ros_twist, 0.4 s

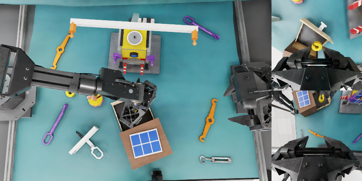R -86 -265 214, -13 41 -90, 99 1 -14, 63. L -71 -20 65, -7 -7 -100, 82 -57 -2, 42. Camera -150 0 778, 20 -1 -98, -2 -100 0

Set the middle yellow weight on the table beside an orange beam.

right_twist: {linear: {x: 0.000, y: 0.000, z: 0.000}, angular: {x: 0.00, y: 0.00, z: 0.00}}
right_gripper: {position: 0.063}
left_twist: {linear: {x: -0.022, y: 0.085, z: 0.046}, angular: {x: 0.01, y: -0.01, z: -0.61}}
left_gripper: {position: 0.031}
